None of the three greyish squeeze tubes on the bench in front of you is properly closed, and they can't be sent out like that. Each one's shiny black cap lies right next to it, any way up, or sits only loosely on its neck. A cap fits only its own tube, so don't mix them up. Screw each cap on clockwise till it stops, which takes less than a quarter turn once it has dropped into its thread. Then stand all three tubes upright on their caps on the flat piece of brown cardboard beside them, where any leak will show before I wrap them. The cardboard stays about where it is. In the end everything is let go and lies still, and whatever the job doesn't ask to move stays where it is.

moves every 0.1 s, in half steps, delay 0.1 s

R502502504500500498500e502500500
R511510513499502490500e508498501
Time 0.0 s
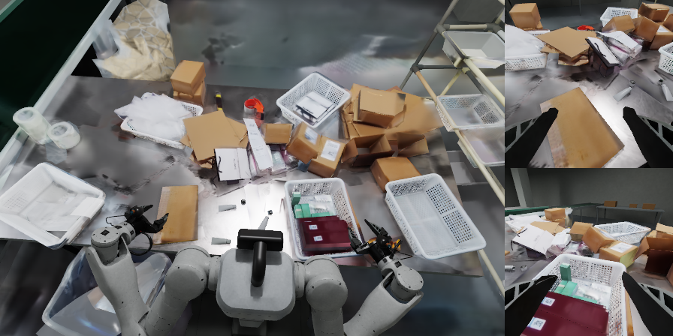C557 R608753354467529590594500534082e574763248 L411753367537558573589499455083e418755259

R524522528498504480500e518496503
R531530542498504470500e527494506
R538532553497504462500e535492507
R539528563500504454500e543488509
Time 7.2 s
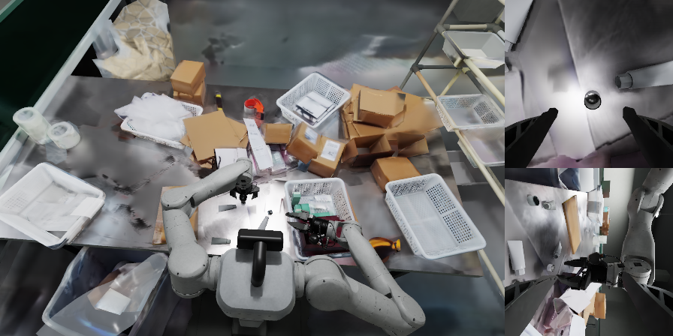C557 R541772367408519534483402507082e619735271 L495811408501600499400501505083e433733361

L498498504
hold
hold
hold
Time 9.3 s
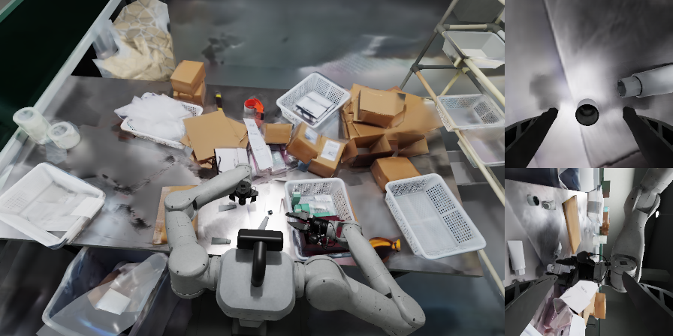C557 R541772367408519534483402507082e619735271 L494822408500600500400500505076e435737360

L498506500500500500460
L500502500500500500460e498492504
L498500500500500500463e498490504
L496498502500500502476
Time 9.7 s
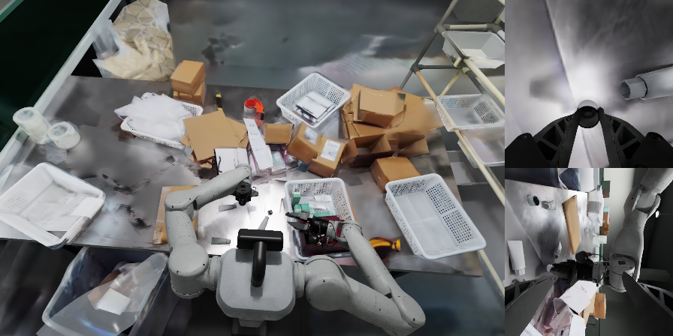C557 R541772367408519534483402507082e619735271 L494823408501600500400501505025e435737360

L496498502500500500476
L498498500500500500476
hold
hold
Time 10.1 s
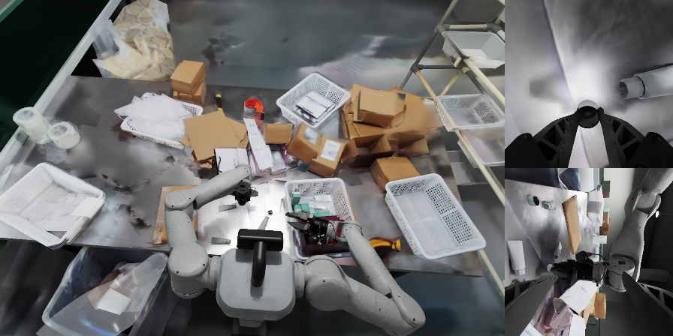C557 R541772367408519534483402507082e619735271 L494823408500600500400500505025e434735360

L500486500
L500476500
L500456502
L500440502
L502432506e487444515
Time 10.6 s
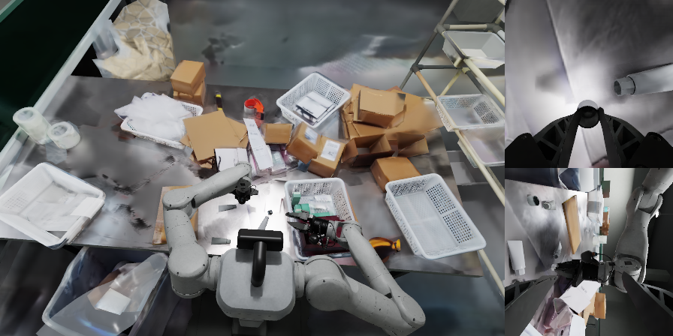C557 R541772367408519534483402507082e619735271 L494815407500600499400500505025e433732361

L500432506e487434515
L495456510
L496484506
hold
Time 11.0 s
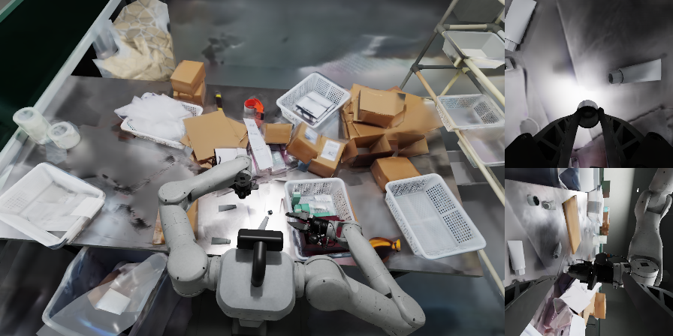C557 R541772367408519534483402507082e619735271 L494806408501600500400501505025e431724363

hold
L507504491498498498490e500506498
L531512464487492489490e502520496
L563522427470484474490e503540490
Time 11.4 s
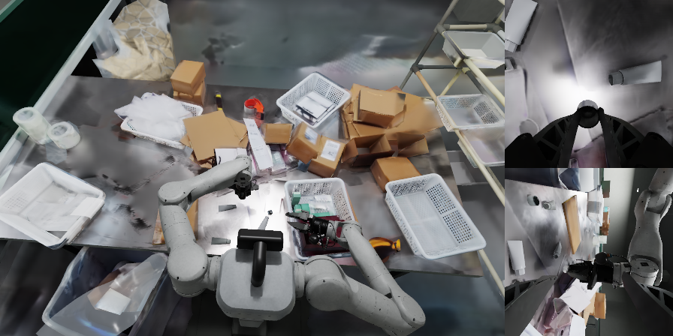C557 R541772367408519534483402507082e619735271 L496807405504600496400504502025e431727362

L588522397457478465490e503558482
L607512377447472458490e504572474
L618494367436466453490e503584464
L617470373426460450490e504590454
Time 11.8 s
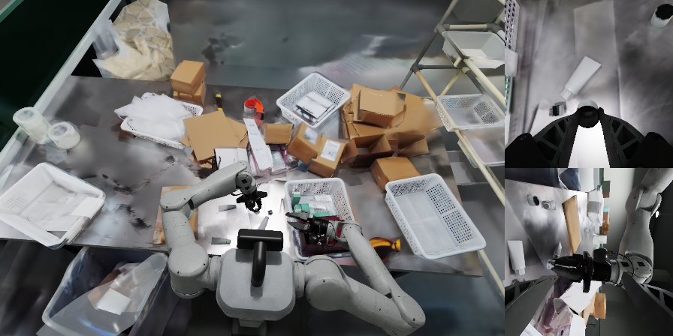C557 R541772367408519534483402507082e619735271 L518807381536586465408529476025e432739357

L608446389420458448490e504590442
L590426415418456450490e501588434
L568416445418458452490e500582426
L542414475422460454490e500574422
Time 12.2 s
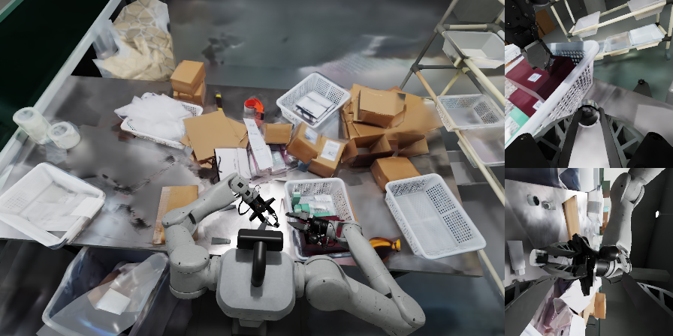C557 R541772367408519534483402507082e619735271 L536793365571544445431533436025e432754347

L516424499427462459490e498564422
L495438514435466465490e496552426
L484454523446472470490e499540436
L482470523460478477490e500528450
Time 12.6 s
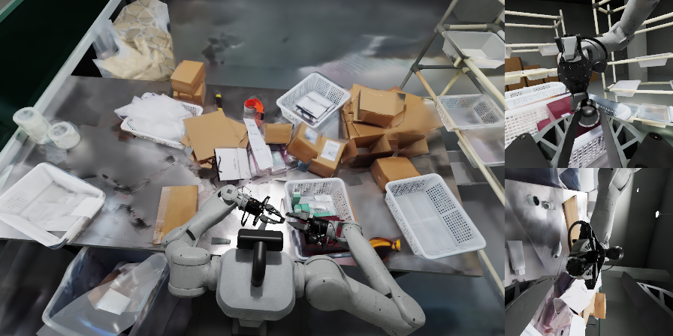C557 R541772367408519534483402507082e619735271 L538775367591490459460507409025e432766333

L485486513477488488490e500516468
L494498504490494497490e499508486
hold
hold
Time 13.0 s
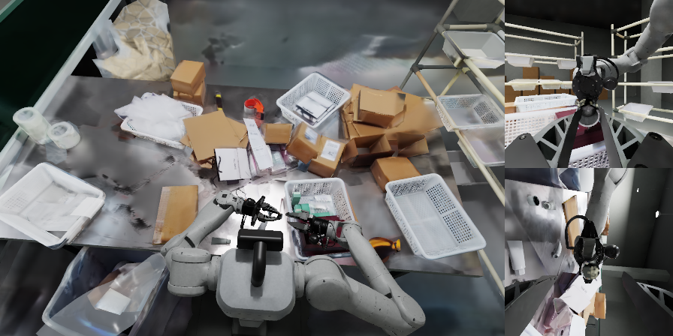C557 R541772367408519534483402507082e619735271 L536773368592482466465499406025e432769328

hold
hold
R490502505e500502504
R471504514e501508518
R457504519e504510530
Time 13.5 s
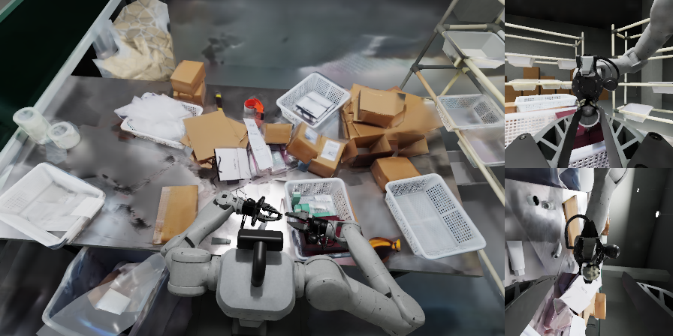C557 R539773368408519534483402508082e619736273 L536773368592481466465499406025e432769327

R463502513e504506526
R482500505e501504512
R494498502
hold
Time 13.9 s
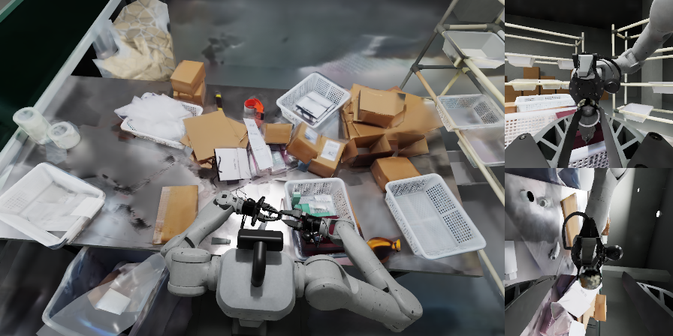C557 R535773370408519534483402507082e620737276 L536773368592481466466499406025e432769327

hold
hold
R498500498500500500460
R498500500500500500460
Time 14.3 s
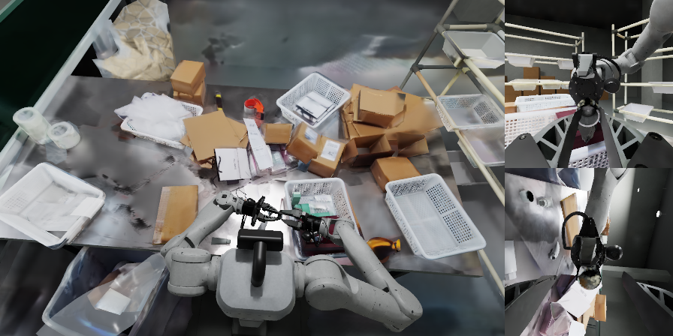C557 R534773370408519534483402507068e620737276 L536773368592481466466499406025e432769327

R500500500500500500460
R500500500500500502460e509484507
R500500500500500502464e509484507
R500500500500500500476
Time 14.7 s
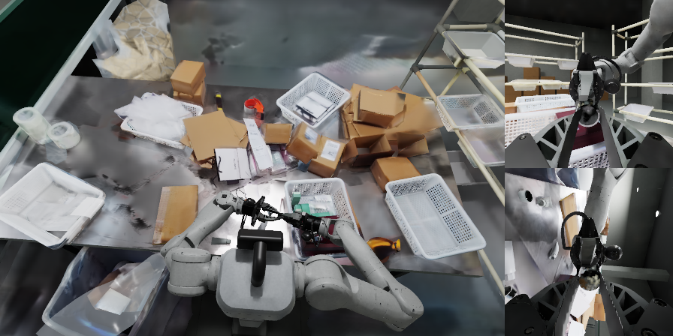C557 R534773370408518534483402507025e620736277 L536773368592481466466499406025e432769327

R500500500500500500476
R500500500500500500476
hold
hold
L500500500500500500536
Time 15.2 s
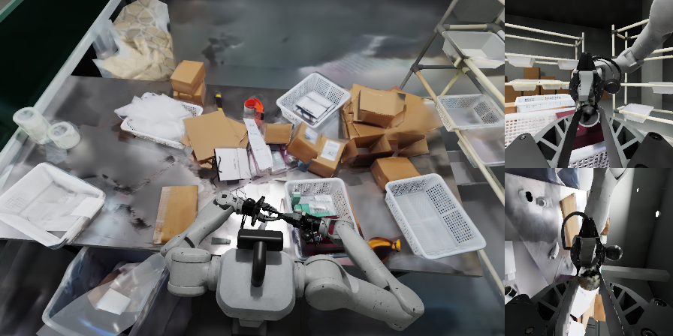C557 R534773370408518534483402507025e621735277 L536773368592481466466499406025e431769327

L500500500500500500536
L500500500500500500529e491490513
Re506486506 L500500500500500500510e491490513
Re506486506
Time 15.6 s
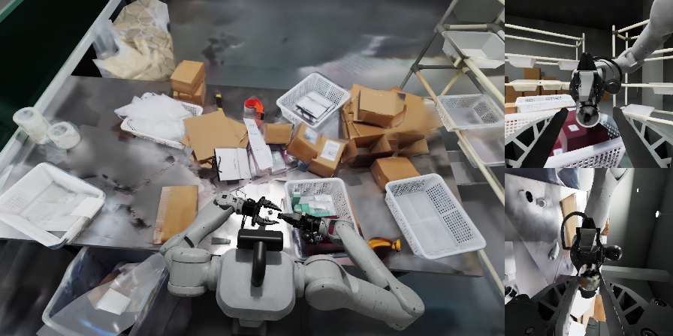C557 R534773370408518534483402507025e621735277 L536773368592481467466499406059e431768328

hold
hold
hold
L496506502502500502500e498498502
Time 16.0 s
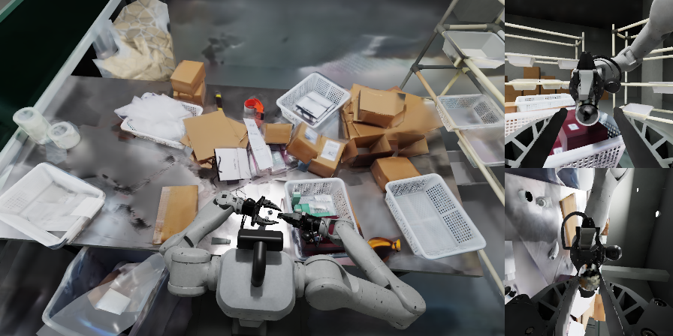C557 R534773370408518534483402507025e621734278 L536773368592481466465499406060e430768328

L483524513505498512500e492496499
L464548527506494526500e481496493
L443568540509488537500e471494486
L423582548511484545500e464492481
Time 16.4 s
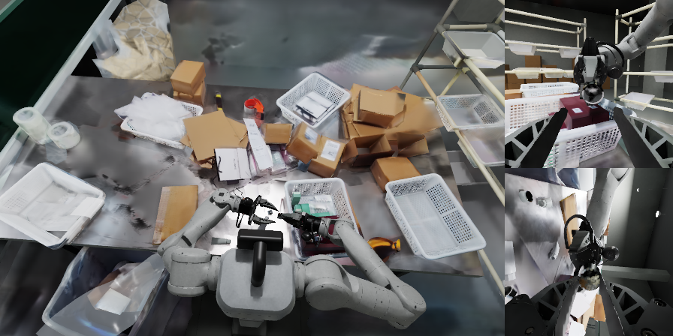C557 R534773370408518534483402507025e621733278 L531781372595496468468498405060e428767328

L402590560510480551500e462490479
L381592571510476557500e460488479
L363586575511472559500e460486479
L353574573508472556500e462484479
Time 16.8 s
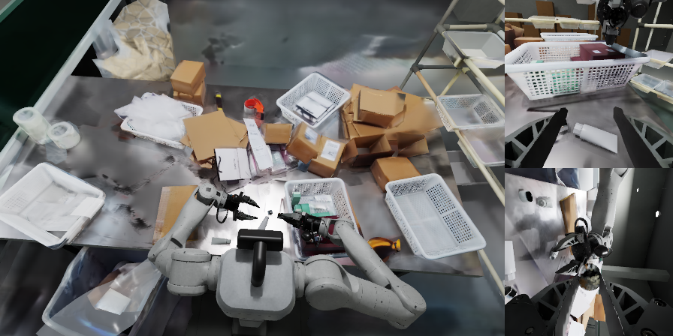C557 R534773370408518534483402507025e622733278 L510800385592536484484496401060e421765324

L355560565506472552500e466484481
L368544554505474544500e471486482
L395526540506480532500e477488486
L436514523504488520500e487494491
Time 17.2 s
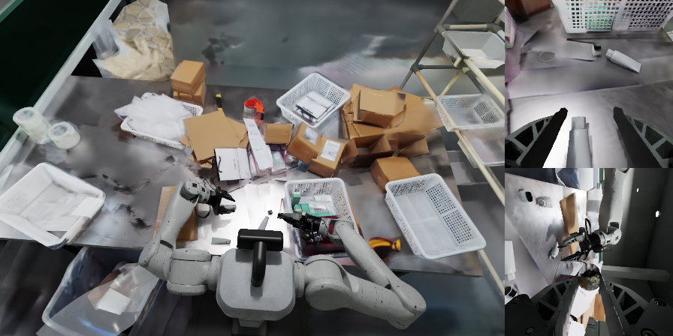C557 R534773370408518534483402507025e622733278 L481812399575567503505499400060e415762320

L475506508501494508500e496498494
L496502498
hold
hold
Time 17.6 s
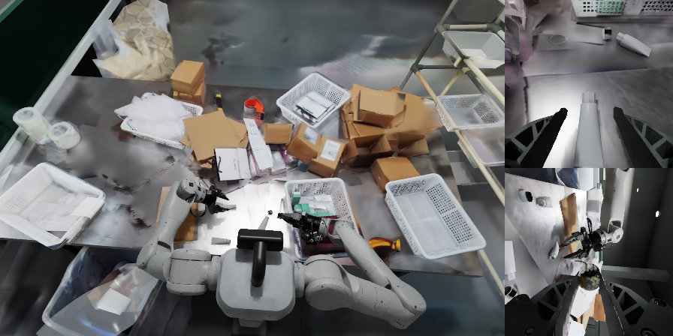C557 R534773370408518534483402507025e622733278 L476813401570571506509500400060e414762319

hold
L506518500e506504502
L520550500500502500500e521514506
L528560496e527518508
L520530496e516510505
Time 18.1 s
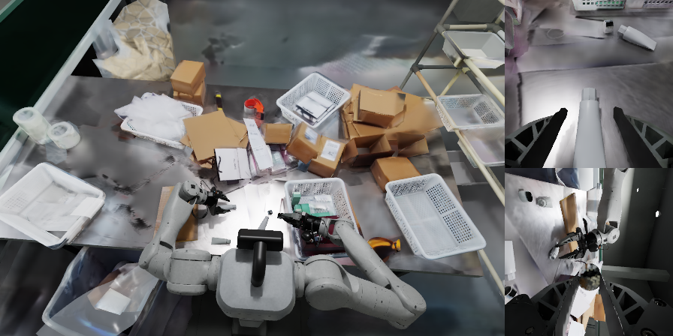C557 R534773370408518534483402507025e622733278 L478819401570571506509500400060e415763320

L506506502
hold
hold
hold
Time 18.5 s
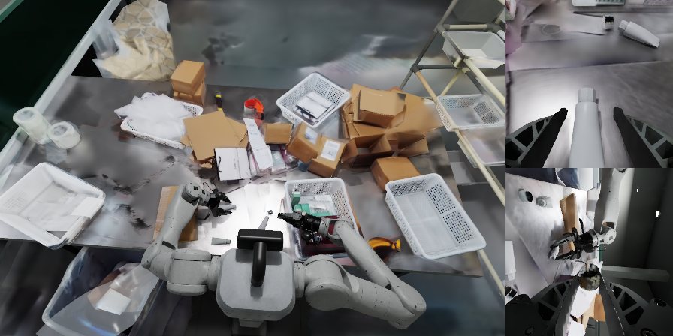C557 R534773370408518534483402507025e622733278 L479822400570571506508500400060e417764320

hold
L502504500500502500460
L504506500500502500460
L502504500500500500460
L502502500500500500473
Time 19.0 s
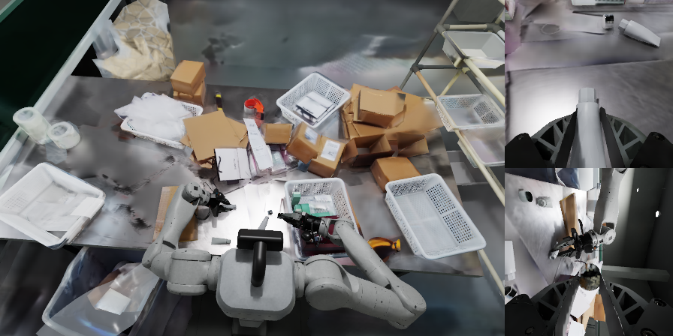C557 R534773370408518534483402507025e622733278 L479822401570571506508500400025e417764320

L500502500500500500480
L500502498500500500480
L500502498500500500480
hold
L504490496
L508480493
L521464488508504497490e475486490
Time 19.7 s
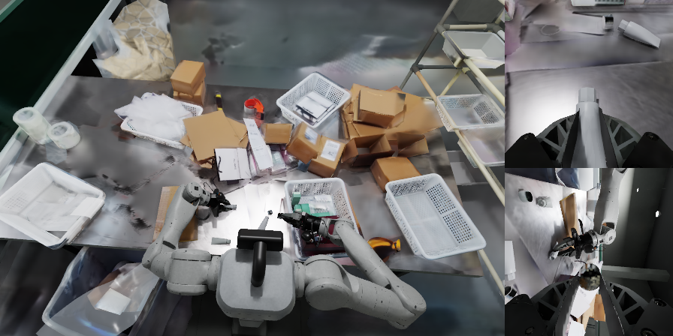C557 R534773370408518534483402507025e622733278 L480821400570571506508500400022e417764320

L533452481514508497490e471484482
L547442464520512498490
L563432457528514496490
L569430453530516494490
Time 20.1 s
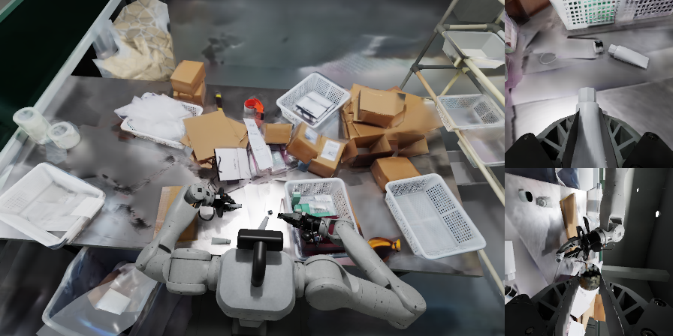C557 R534773370408518534483402507025e622733278 L489810396572568510502513401022e413762316

L571432452528516494490
L573430452528516496490
L573430452528516496490
L574432450528516494490
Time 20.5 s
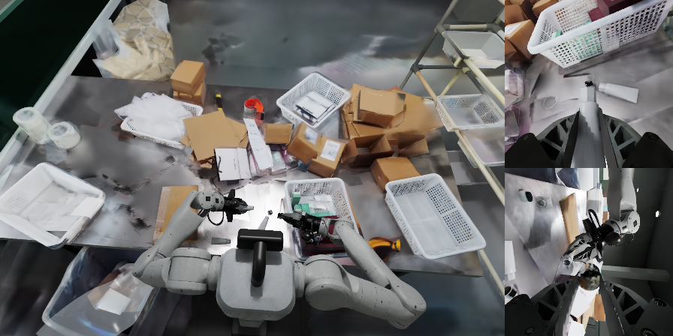C557 R534773370408518534483402507025e622733278 L505793386577562517491536407022e411762310

L576434450528516494490
L571440454526514494490
L563446461524512494490
L548458468516510497490
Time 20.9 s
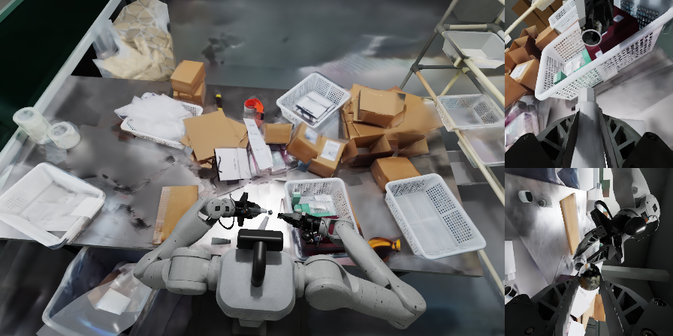C557 R534773370408518534483402507025e622733278 L519782378580556521485554417022e412764309

L536466475512508497490
L519480489508504497490
L508492495
hold
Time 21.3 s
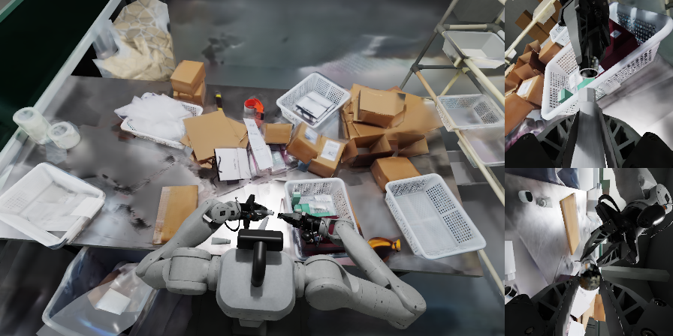C557 R534773370408518534483402507025e621733278 L524778375582553521483558420022e414764310

hold
R496502502
R492504507
R491504511
R491504511e503496518
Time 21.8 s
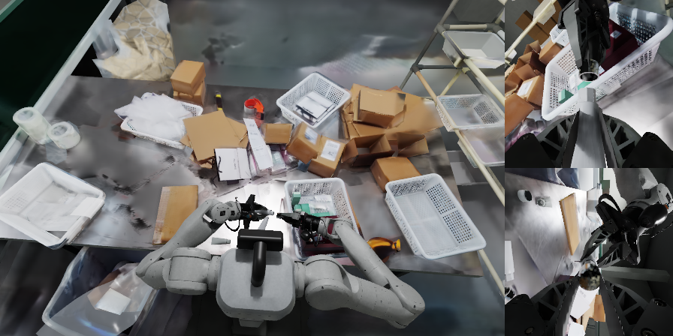C557 R533774370408518534483402507025e621734279 L524777375582553521483558420022e414764310

R488504507e505494518
R488504505
R486504505
R490502503
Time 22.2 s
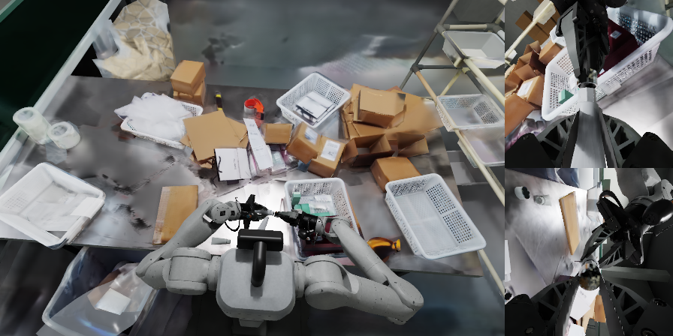C557 R531774372408518534483402507025e621735281 L524777375582553521483558420022e414764310

R492500503
R490502503e503498510
R490502503e503498510
R492502503
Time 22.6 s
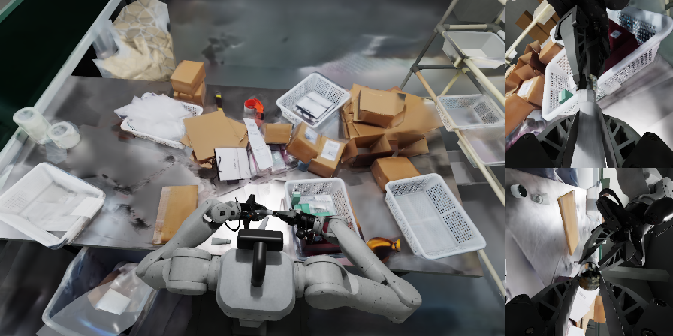C557 R529774373408518534483402507025e621736282 L524777375582553521483558420022e414764310

R494502502
R492504503
R492504503
R492502503
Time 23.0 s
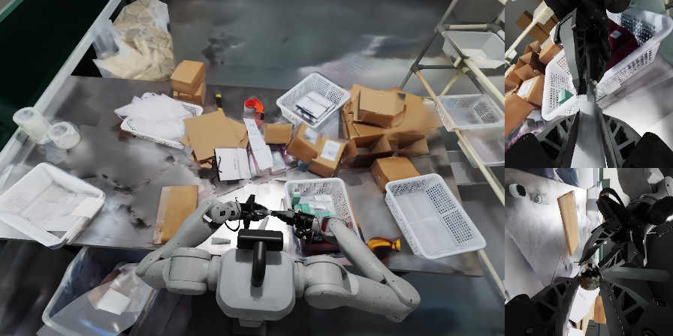C557 R527775373408518534483402507025e621737283 L524777375582553521483558420022e414764310

R492502503e501498508
R492502503e501498508
R492502501 L504498496
R490502501 L504496496
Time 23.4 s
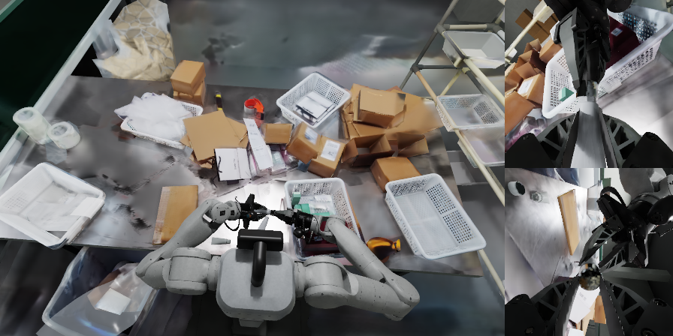C557 R527775374408519534483402507025e621737284 L523778376581554522483558420022e413764310

R490500501 L506496494
R490500499 L507496491
R490500497 L507494489
R490500497475504508490 L509494489
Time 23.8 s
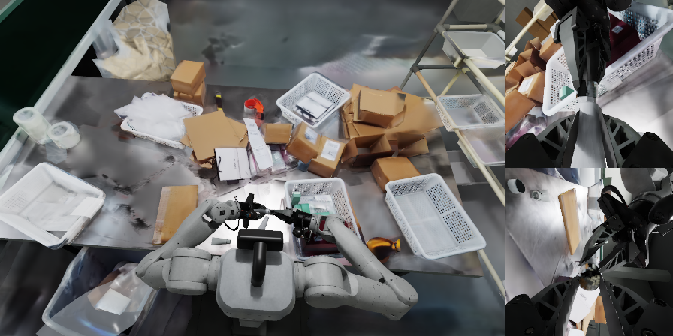C557 R526776375408519534482402507025e620738285 L522778377581554523483558420022e413764310

R492498497451508518490 L509494489
R492498495447508520490 L511492487
R494498494447508520490 L511492487
R494498494447510520490 L511494487
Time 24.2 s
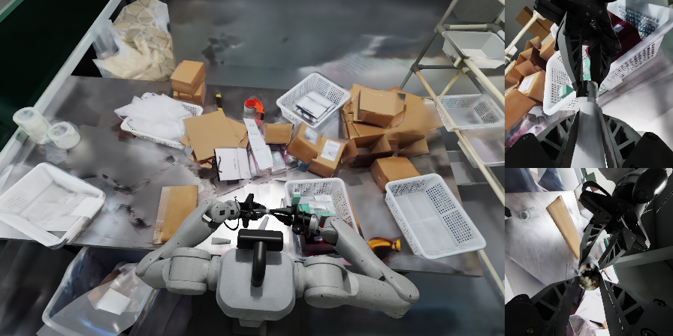C557 R526776375408520534496409541025e621737286 L522778377581554523484558420022e413764310

R494498494447510520490 L511494487
R494498494447508520490 L511494487
R494498494447508520490 L511494487
R494498494447510520490 L511494487
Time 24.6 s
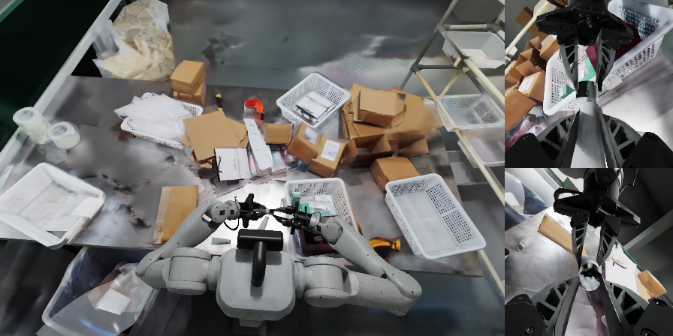C557 R526776375408520534515438577025e623734288 L522778377581554523484558420022e413764310

R494498494447510520490 L511494487
R494498494447510520490 L511494487
R494498496447510520490 L509494487
R494498496447508520490 L509494487
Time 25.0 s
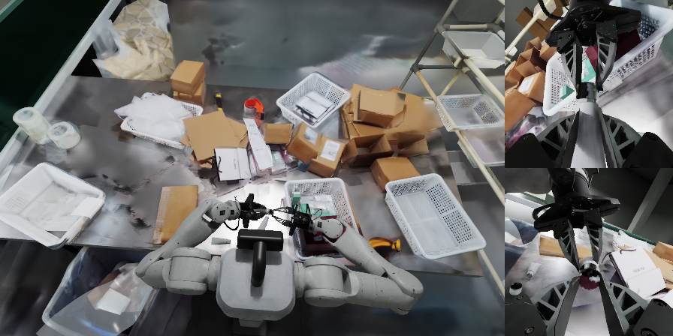C557 R525776375408519535530477593025e623732288 L523778377581554523484558420022e413764310

R496498496447508520490 L509494489
R498498496447510520490 L507496489
R498498498447510520490 L507496491
R496498498447510520490 L505498492
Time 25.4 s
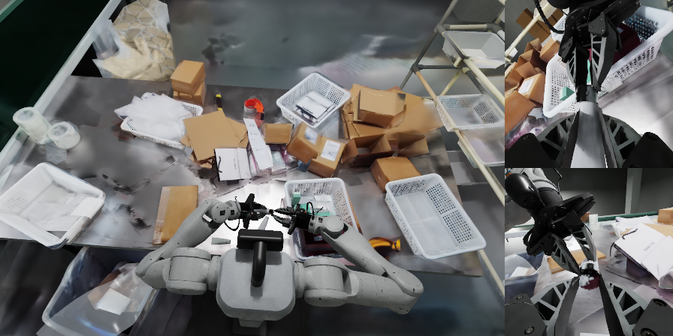C557 R525776374408519534537515592025e623732289 L523778376581554522483558420022e413764310

R496498498447510520490 L505498492
R498498498447510520490 L506496494
R498498498447512520490 L506496494
R496500500447512520490 L506498494
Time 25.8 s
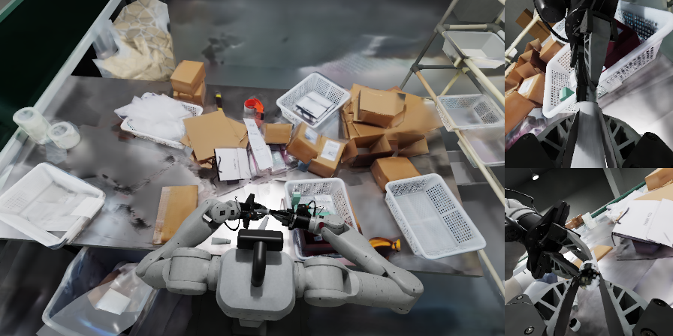C557 R525776374408519534538556574025e623732289 L523778376581554522483558420022e413764310

R496500500447510520490 L506498494
R496498500447510520490 L505496492
R498498500447512520490 L505496492
R498498500447512520490 L506496494
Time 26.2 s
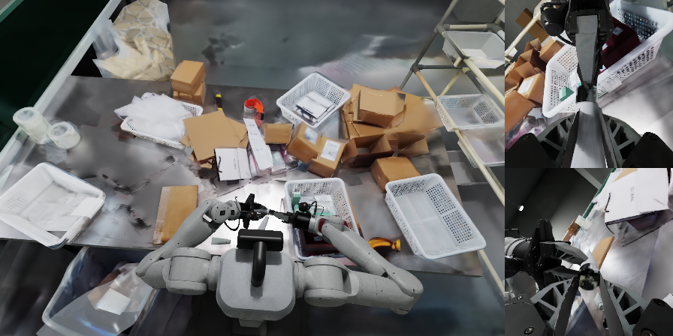C557 R525776374408519534531588536025e623732288 L523778376581554522483558420022e414764310

R498498500447510520490 L505496492
R500500500500500500490 L505496492
R500500500500500500490 L504496494
R500500500484504505490 L504498496
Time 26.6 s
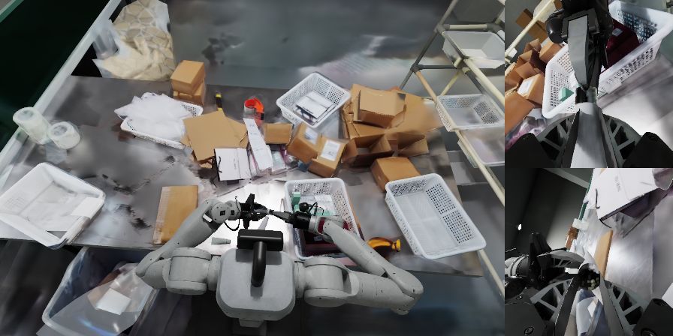C557 R525776374408519533526595518025e623732288 L523778376581554522483558420022e414764310

R502500500 L504498496
R502498500 L504498496
L502498496
R498500502 L502498498
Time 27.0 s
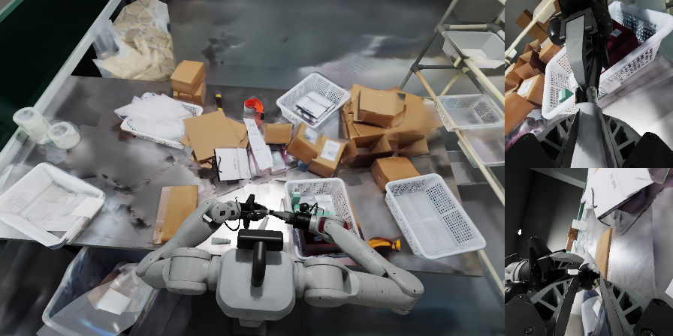C557 R525776374408520533526595515025e623732288 L523778376582554522483558420022e414764310

R494500502
R496500502488504505490
R496500502477506510490 L502498496
R500500500500500500490 L502498496
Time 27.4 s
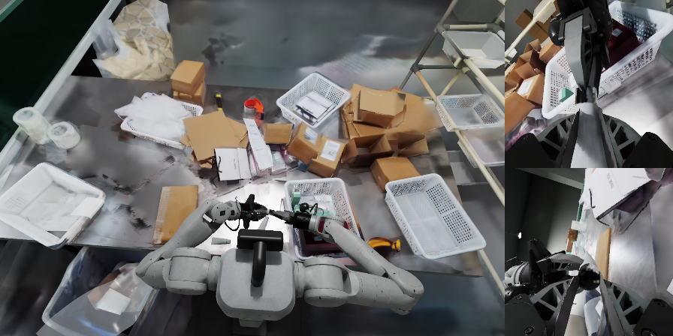C557 R525776374408520534524597509026e623732288 L523778376582554522483558420022e414764310

R500500500500500500490 L504498496
R500500500492502503490 L502498498
R500500500 L502498498
L502498498
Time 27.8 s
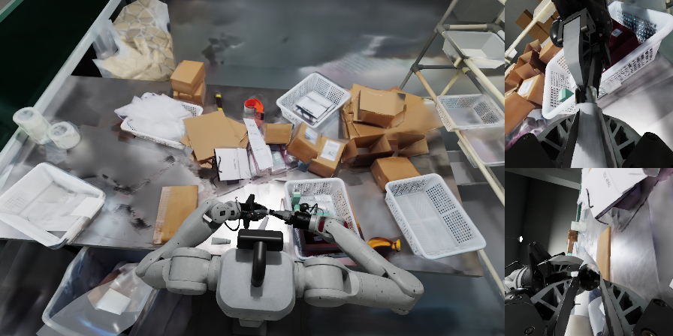C557 R525776374408520533523597506025e623732288 L523778376582554522483558420022e414764310

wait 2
R500500500500500500536
R500500500500500500536
R500500500500500500528
R500500500500500500509 L496504504
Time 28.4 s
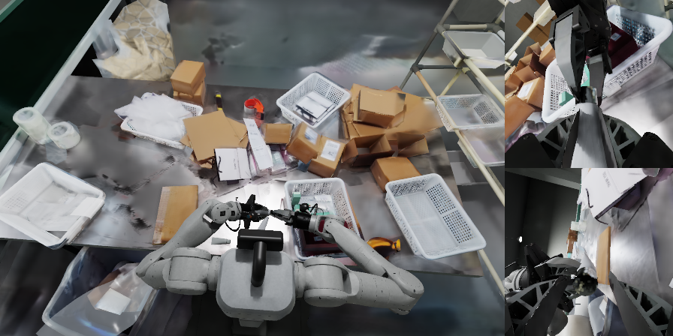C557 R525776374408520533524597506055e623732288 L524777374582553521483558421022e414764310

L496504504
L496504504
L496502502
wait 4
L496504504502500502490e500500500
L489510517504496504490e500500498
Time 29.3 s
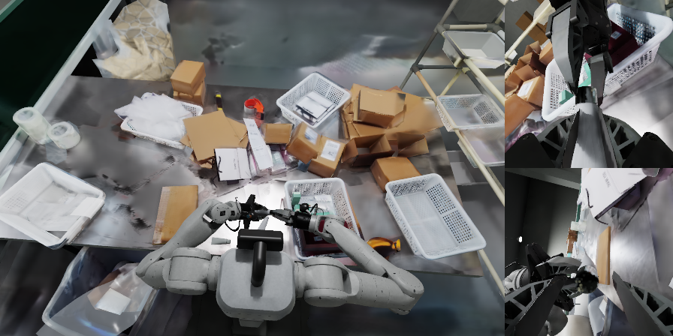C557 R525776374408520533524597506059e623732288 L524777375582553522483559421022e413764310

L476520532509492507490e498498496
L462528549515490513490e493498492
L448536560519486517490e493496488
L435542569522484520490e491496485
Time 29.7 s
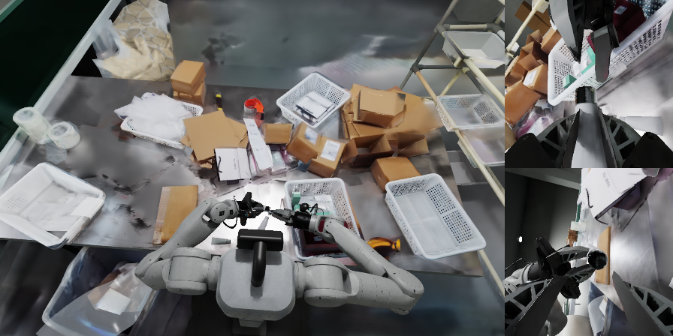C557 R525776374408520533524597506059e623732288 L516782385575557534483566427022e413764308

L419548572524484524490e491494483
L406548577526484528490e489494481
L393550574527486534490e489492481
L383548573529486538490e487492481
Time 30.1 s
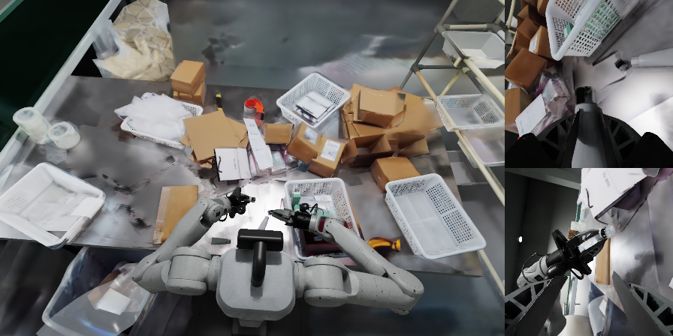C557 R525776374408520533524597506059e623732288 L497792401557563553474575439021e410763305

L375546568529488540490e486490479
L368546558525492544490e486490477
L361542549524494548490e486488479
L361536541522496550490e484488477
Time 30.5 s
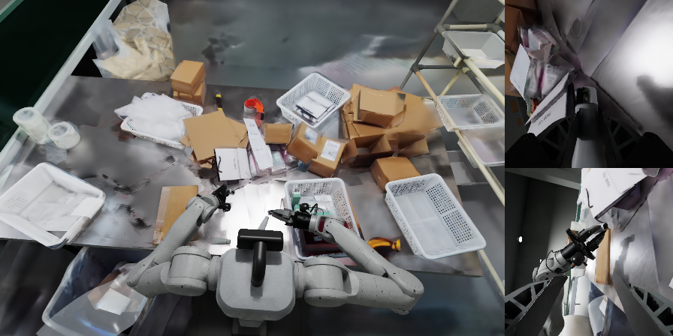C557 R525776374408520533524597506059e623732288 L473800414535564568456576452021e408761301

L362534531518498551490e486486479
L363530523516502551490e486486479
L367528514512504553490e486486479
L372526506506504552490e489486483
